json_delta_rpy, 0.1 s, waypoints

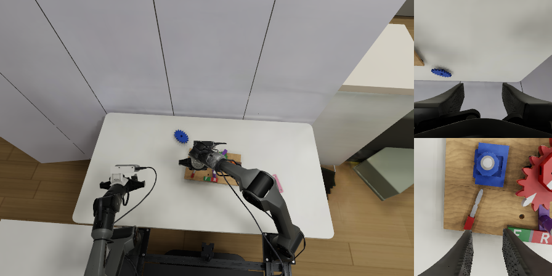R 308 47 105, 15 4 -99, 3 -100 -4, 27. L 220 325 186, 68 5 -73, -6 100 1, 54. Camera -95 6 1091, 49 0 -87, 3 -100 1

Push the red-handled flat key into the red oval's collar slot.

{"right": {"position": {"x": -15.5, "y": 22.5, "z": -7.6}, "rotation": {"roll": -1.0, "pitch": -1.3, "yaw": -14.5}, "grip": 0.26}, "left": {"position": {"x": 0.3, "y": -1.0, "z": -0.6}, "rotation": {"roll": -0.1, "pitch": 0.0, "yaw": -0.4}}}
